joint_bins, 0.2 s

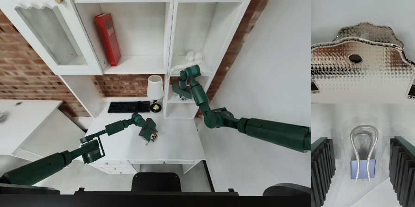R joints -39 101 96 -62 -32 95 47, 653 -222 279, 35 -26 -90, -59 -81 0, 37. L joints 42 99 -35 -40 -51 61 64, 435 16 31, -3 -41 -91, -92 38 -14, 80. Torso joints 19. Base. Camera 59 0 837, 68 1 -73, 1 -100 0

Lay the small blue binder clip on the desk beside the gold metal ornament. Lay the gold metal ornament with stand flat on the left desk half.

128 127 127 129 129 128 128 114 127 129 128 131 127 127 129 255 128 128 128 128
